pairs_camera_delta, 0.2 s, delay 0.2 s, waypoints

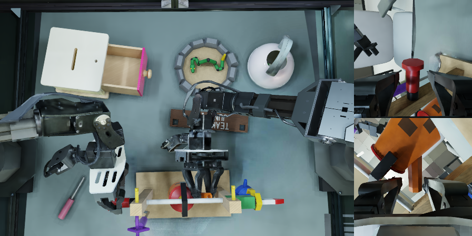R 61 179 707, -4 100 -7, 71 8 70, 34. L -125 180 665, 2 84 55, -3 -55 84, 42. Camera 858, 0 -12 -99

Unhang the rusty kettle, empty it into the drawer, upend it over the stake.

R: position x=+0 y=+1 z=-3 rotation rx=-0.3 ry=-0.4 rz=+0.1 grip=-5 | L: position x=-1 y=+1 z=+1 rotation rx=-0.1 ry=-0.1 rz=+0.3 grip=-4
